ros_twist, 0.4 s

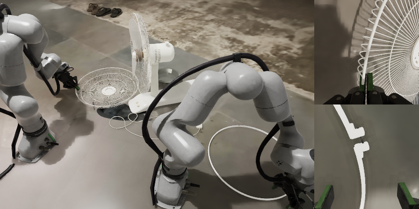R 60 -911 14, 0 0 -100, -82 -57 0, 90. L 449 443 49, 24 -47 -85, 40 -75 53, 6. Camera -518 -479 1008, 70 22 -68, 31 -95 0

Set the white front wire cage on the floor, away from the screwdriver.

right_twist: {linear: {x: 0.000, y: -0.001, z: 0.002}, angular: {x: 0.00, y: 0.00, z: 0.00}}
right_gripper: {position: 0.091}
left_twist: {linear: {x: 0.002, y: 0.031, z: 0.050}, angular: {x: 0.00, y: 0.00, z: 0.00}}
left_gripper: {position: 0.000}
